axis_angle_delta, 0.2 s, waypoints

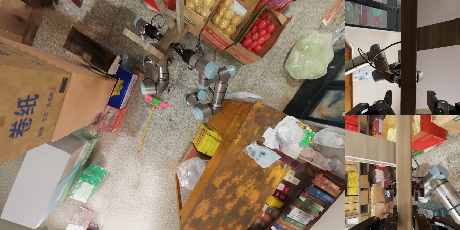R 22 211 794, 1 83 -55, 4 -55 -83, 24. L 26 294 738, -5 -81 59, -4 59 81, 60. Camera -206 97 1644, -13 -18 -97, 64 -77 6

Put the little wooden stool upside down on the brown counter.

right position: 0.0 0.0 0.0; gripper: 0.0
left position: 0.0 1.0 -0.7; gripper: 6.0
